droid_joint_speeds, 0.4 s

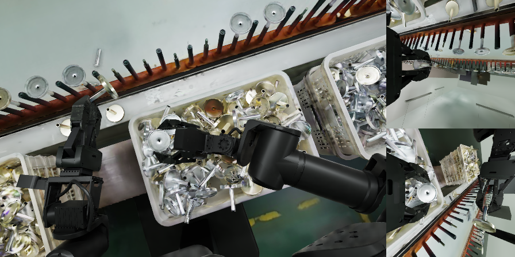R joints 12 -52 34 -134 -20 30 14, 277 -25 144, 34 74 -58, 91 -42 0, 64. L joints 34 13 -20 -139 95 -8 20, 400 78 292, 93 -30 -21, 24 8 97, 13. Camera 200 -118 827, 11 -3 -99, -31 -95 -1

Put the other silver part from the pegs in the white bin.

[0.00, 0.03, 0.04, 0.08, 0.05, -0.07, 0.01, 0.47, 0.00, 0.00, 0.00, 0.00, 0.00, 0.00, 0.00, 1.00]
